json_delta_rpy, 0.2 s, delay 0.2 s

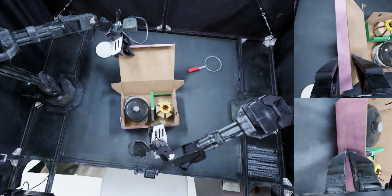R -137 19 62, 52 43 -74, 78 13 62, 0. L 172 130 188, 0 -60 -80, -98 -16 12, 26. Camera -243 30 897, 29 2 -96, 10 -99 1

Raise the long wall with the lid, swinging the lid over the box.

{"right": {"position": {"x": -2.0, "y": 0.1, "z": -0.3}, "rotation": {"roll": -0.1, "pitch": 0.2, "yaw": 0.3}}, "left": {"position": {"x": -21.1, "y": -4.5, "z": 10.6}, "rotation": {"roll": 0.4, "pitch": -5.1, "yaw": -0.7}}}
